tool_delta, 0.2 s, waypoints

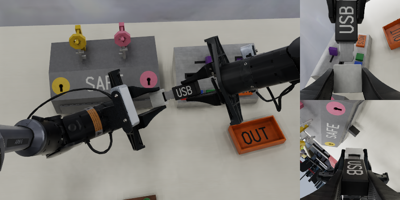R 81 538 377, -77 61 16, 30 58 -76, 27. L 12 586 384, 84 22 50, 31 58 -76, 32. Camera 729, 0 84 55, 100 0 0

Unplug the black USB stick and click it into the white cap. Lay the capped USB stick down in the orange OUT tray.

R500500503500500500473 L500500500500500500468
